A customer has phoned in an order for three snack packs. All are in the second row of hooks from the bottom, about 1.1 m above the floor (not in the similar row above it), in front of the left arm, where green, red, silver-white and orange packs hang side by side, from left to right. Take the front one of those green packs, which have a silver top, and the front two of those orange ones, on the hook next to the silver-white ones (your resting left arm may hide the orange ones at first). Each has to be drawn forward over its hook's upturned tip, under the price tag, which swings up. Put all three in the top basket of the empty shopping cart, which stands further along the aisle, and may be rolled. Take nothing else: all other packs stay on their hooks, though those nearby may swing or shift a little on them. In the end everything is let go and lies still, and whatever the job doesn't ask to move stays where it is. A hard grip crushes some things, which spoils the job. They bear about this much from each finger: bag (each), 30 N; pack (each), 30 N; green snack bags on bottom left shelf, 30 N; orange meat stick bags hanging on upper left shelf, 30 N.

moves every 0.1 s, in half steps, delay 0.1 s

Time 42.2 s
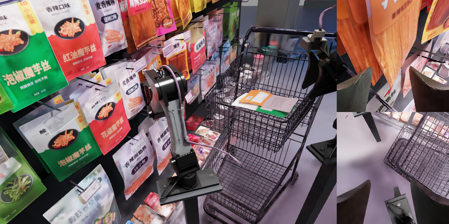C536 R595596392425565512516500599059 L465632490491499600600500509055

L513534545493508497500
L522538540490518498500
L532540538490528498500
L541538537492534499500
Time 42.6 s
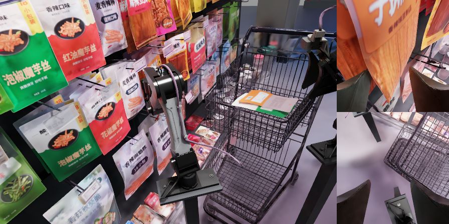C536 R595596392425565512516500599059 L466632496497499600600500503055

L538538519492536499484
L534540497490538498484
L528538475490538498491
L519538462492536499500
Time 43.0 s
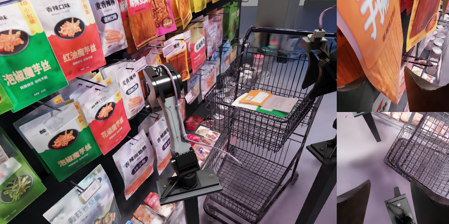C536 R595596392425565512516500599059 L471632497515499599599500485040

L518536460493532497500
L522538459493528497500
L522540468491520496500
L519540476489514495500
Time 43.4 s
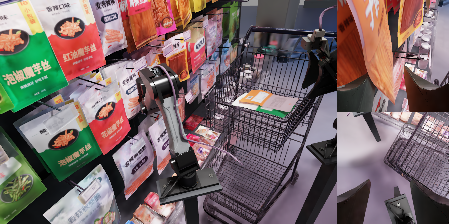C536 R595596392425565512516500599059 L472632493528499596596501472040

L513534484491508496500
L508534486491504496500
L504534486491500496500
L504534486491500496500
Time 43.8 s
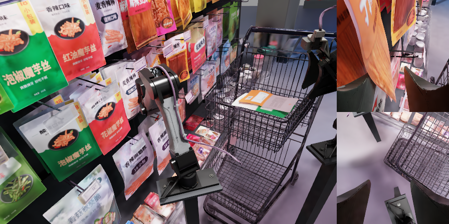C536 R595596392425565512516500599059 L474634492531500595595500469040

L500530489493500497500
L501520494
L499514497
L501512498
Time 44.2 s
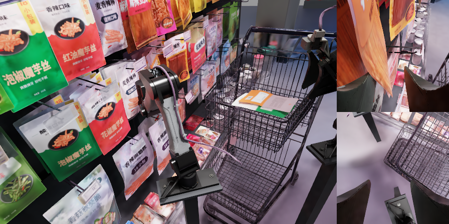C536 R595596392425565512516500599059 L474635491531501595595498469040

L500510500
L500508500
L499506502
L499508502
L500506500
hold
